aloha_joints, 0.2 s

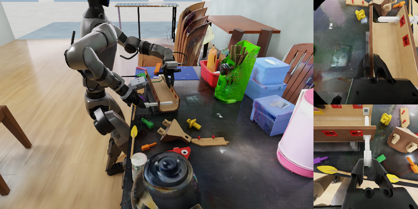R joints 55 -65 19 -45 50 -11 -40, 95 -228 75, 68 -13 -72, -20 -98 -2, 15. L joints -68 -5 -40 50 9 23 -62, 267 -140 89, -14 -65 -74, -98 19 2, 8. Camera -124 -886 519, 33 78 -54, 92 -39 0
[-1.188, -0.083, -0.690, 0.874, 0.153, 0.396, -1.091, 0.10, 0.962, -1.127, 0.329, -0.791, 0.880, -0.191, -0.706, 0.19]

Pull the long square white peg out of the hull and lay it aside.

[-1.188, -0.083, -0.690, 0.874, 0.153, 0.396, -1.091, 0.00, 0.990, -1.101, 0.359, -0.777, 0.825, -0.211, -0.696, 0.00]
